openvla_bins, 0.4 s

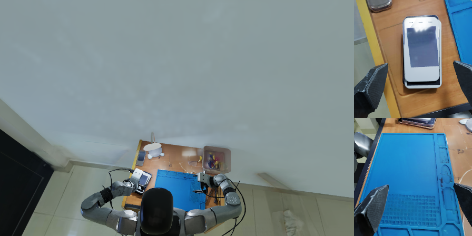R 99 376 1132, -83 27 49, 8 -81 58, 81. L -223 378 1155, 17 13 98, 92 34 -21, 81. Camera 1241, 2 -57 -82

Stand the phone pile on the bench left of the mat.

128 128 128 128 128 128 255 125 128 117 128 128 128 255
